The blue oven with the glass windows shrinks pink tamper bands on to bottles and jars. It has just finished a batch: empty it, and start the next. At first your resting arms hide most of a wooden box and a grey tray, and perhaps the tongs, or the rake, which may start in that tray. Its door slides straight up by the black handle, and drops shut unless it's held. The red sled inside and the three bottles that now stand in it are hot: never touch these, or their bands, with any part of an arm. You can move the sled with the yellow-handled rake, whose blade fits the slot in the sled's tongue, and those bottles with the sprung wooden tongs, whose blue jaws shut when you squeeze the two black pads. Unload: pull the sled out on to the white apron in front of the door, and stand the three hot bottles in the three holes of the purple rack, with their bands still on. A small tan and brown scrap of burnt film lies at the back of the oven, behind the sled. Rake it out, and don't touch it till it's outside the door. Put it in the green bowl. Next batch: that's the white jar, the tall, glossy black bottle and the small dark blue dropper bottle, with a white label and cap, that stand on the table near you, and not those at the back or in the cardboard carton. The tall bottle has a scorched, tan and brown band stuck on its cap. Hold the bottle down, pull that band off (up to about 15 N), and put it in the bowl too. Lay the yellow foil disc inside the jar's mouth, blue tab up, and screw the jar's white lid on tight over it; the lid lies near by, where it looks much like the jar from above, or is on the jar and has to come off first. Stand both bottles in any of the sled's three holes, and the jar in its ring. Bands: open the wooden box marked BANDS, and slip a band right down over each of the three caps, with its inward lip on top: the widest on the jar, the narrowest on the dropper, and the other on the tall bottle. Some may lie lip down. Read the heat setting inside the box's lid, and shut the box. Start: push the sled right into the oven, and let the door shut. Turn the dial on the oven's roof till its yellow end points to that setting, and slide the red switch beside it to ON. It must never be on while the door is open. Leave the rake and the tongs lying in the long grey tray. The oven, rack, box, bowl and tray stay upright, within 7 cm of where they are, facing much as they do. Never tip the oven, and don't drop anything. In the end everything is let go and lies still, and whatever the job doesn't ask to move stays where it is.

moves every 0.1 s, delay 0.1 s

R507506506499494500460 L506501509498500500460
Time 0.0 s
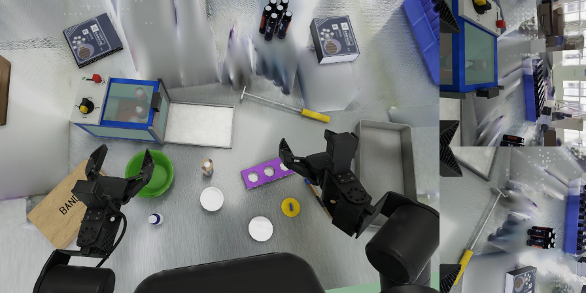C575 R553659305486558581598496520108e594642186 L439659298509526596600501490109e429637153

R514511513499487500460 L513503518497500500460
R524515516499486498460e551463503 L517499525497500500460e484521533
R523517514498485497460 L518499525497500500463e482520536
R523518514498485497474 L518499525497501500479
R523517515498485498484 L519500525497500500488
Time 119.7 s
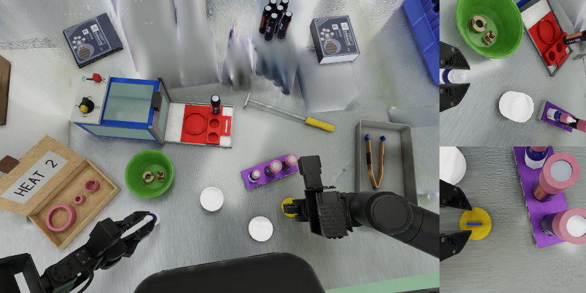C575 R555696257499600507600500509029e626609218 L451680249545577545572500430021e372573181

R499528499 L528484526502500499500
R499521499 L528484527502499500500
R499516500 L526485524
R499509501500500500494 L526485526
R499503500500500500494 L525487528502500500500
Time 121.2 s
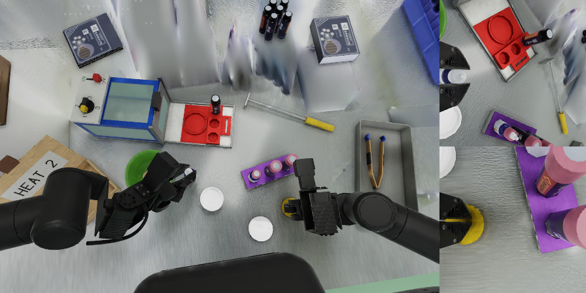C575 R555704257499600506600500509005e624613218 L479672281543577547575499434021e375597227

R500477503501499500504 L512502529501498500500
R501492503 L514503534
L515503534e517500530
L514502535500499500500e518498529
L514503535
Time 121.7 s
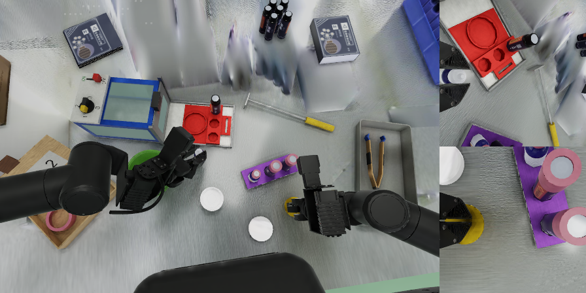C575 R555697257499600507600500510005e626608219 L485674296542577549576499435021e382600240

L514503534501498500500
L513503530
Re501495505 L511503525
Re501495505 L509502521
L507500518
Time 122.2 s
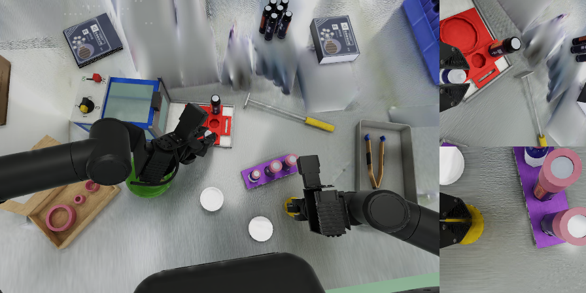C575 R555697257499600507600500510005e626607219 L491677310541577550577500437021e390601251

L505500514
L504499511500499500500
L503502507
L502503504
L500505502
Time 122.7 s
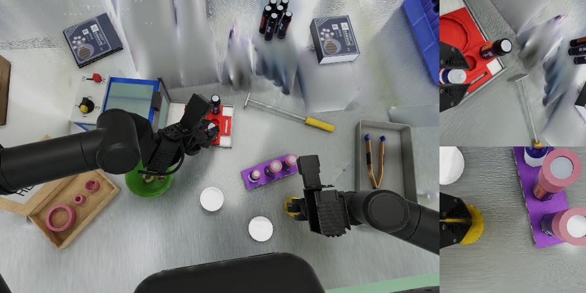C575 R555697257499600507600500510005e626607220 L493678315540576550578500438021e394602254

L501507501
L501507501
L501505500
L500502500
Re501496504
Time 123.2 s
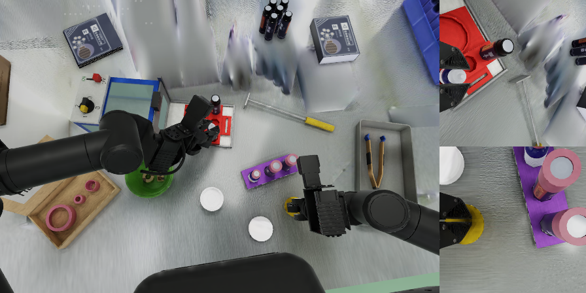C575 R555697257499600507600500510005e626607220 L493680315540577550578500438021e394603254

Re501496504
hold
hold
hold
R486495500500504500500 L500502499
R473491499500508500500 L501504498
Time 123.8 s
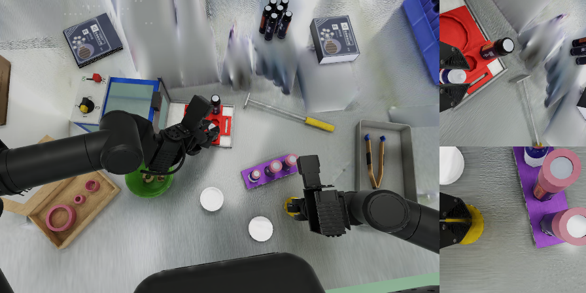C575 R555697258501600507600498507005e625609221 L493680316540576550578500437021e394604254

R460488498500510502500 L500508498
R460488498500510502500 L500510499
R465489498500508502500 L500509499
R468490498500507501500e490494548 L501508498
R471489501501507500500 L500508499
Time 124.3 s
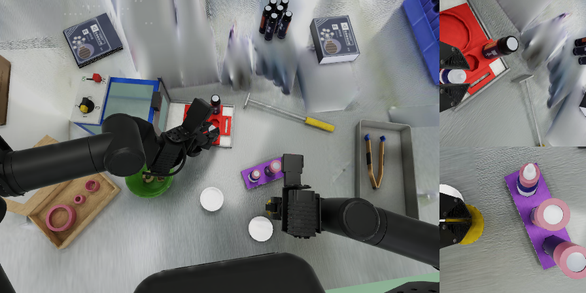C575 R537691256500600506599501490005e616620230 L493684315540576551578500438021e395605254

R468488502501508499500 L500506499
R464487502501508499500e463477582 L500503499
R470488502501506499500e461478571
R469489504502506499500
R466491505502506499500
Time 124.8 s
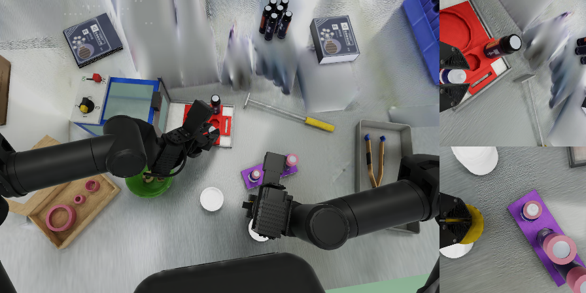C575 R522686256501600506596500473005e602613258 L493685315540576550578500438021e395606254

R470494503501504499500e452489541
R470496505501504499500e454490532
R466497507501505500500
R468497506501504501500
R469499506500504500500e461497515
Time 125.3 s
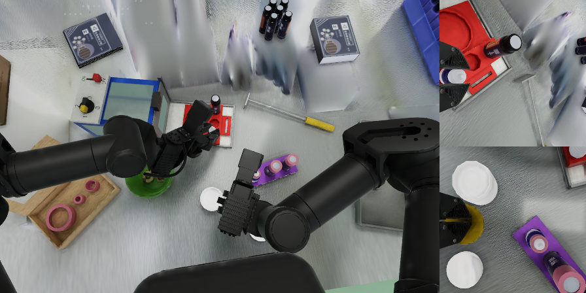C575 R508685257502600506594500465005e581610274 L493686315540576550578500438021e395606254

R469500506500505500500e461495513
R470499508502504501500
R481499505
R485501503500501500500
R485502503499502499500e479490506
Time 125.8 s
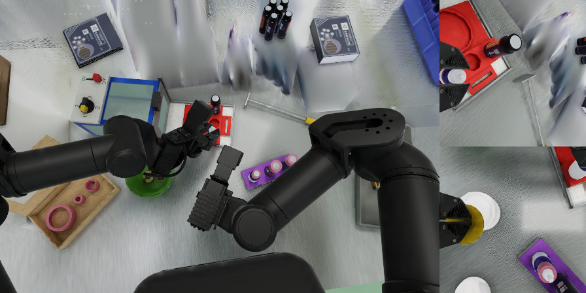C575 R496685260503600507591500459005e566609278 L493686315540576550578500438021e395606254

R485502502e478487507
R488499505502501500500
R493500502
R497503500
R498506500e494490504
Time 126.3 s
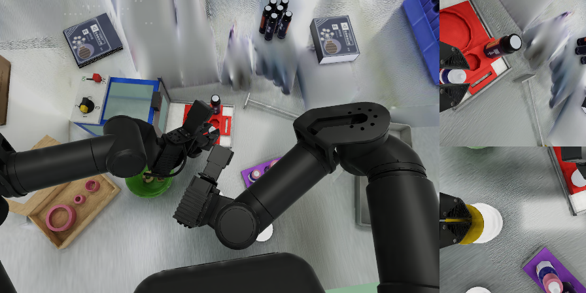C575 R491685261503600507590500457005e559606280 L493686315540576550578500438021e395606254

R498507500e494490504
R499505502
R499506501
R499504499
R499502499
